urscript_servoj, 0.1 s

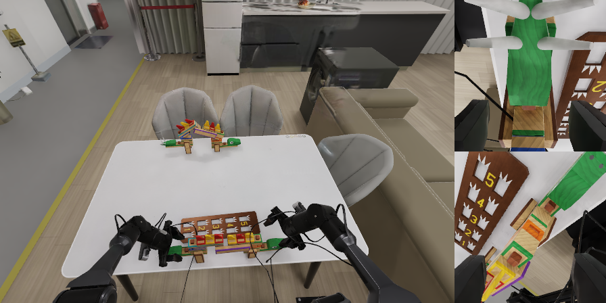R joints 11 70 -49 26 62 52, 219 -163 174, 15 42 -89, -75 -54 -38, 66. L joints 3 82 -39 -36 59 -69, 210 189 96, 1 -49 -87, 100 3 0, 62. Camera -68 23 907, 69 -3 -72, -5 -100 0
servoj([0.1835, 1.2208, -0.8613, 0.4574, 1.0892, 0.9141]) # right
rq_move(45) # right
servoj([0.0469, 1.4234, -0.6851, -0.6365, 1.0234, -1.2002]) # left
rq_move(58) # left

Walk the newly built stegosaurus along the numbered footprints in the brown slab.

servoj([0.1361, 1.2937, -0.8161, 0.5257, 1.0865, 0.9975]) # right
rq_move(47) # right
rq_move(59) # left
